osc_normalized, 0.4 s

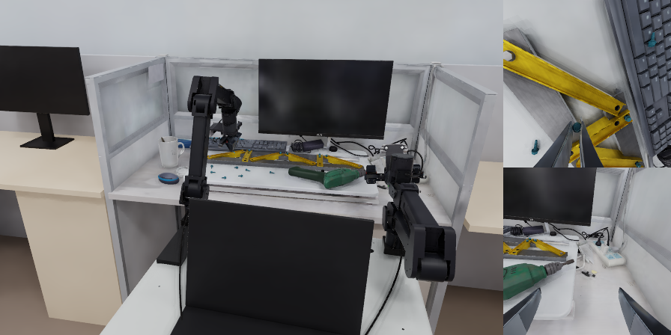R 243 -293 111, 99 2 -11, 3 -99 11, 88. L 451 305 58, 33 4 -94, 91 -28 31, 9. Camera -964 -97 593, 90 20 -39, 22 -98 1

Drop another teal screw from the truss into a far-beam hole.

[0.000, 0.000, 0.000, 0.000, 0.000, 0.000, -1.00, 0.088, -0.098, 0.009, 0.372, -0.197, -0.198, 1.00]
